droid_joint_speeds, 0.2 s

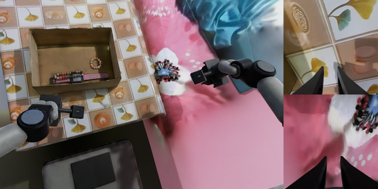R joints -58 89 -65 -90 -3 -14 -64, 349 -483 175, 0 1 -100, 100 7 0, 21. L joints -56 44 -83 -115 -14 47 -56, 361 97 52, 3 0 -100, -96 29 -3, 20. Camera 213 5 798, 19 -32 -93, -26 -93 27

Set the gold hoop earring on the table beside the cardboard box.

[0.00, 0.00, 0.00, 0.00, 0.00, 0.00, 0.00, 0.77, 0.05, -0.47, 0.06, 0.14, 0.03, 0.41, -0.09, 0.73]
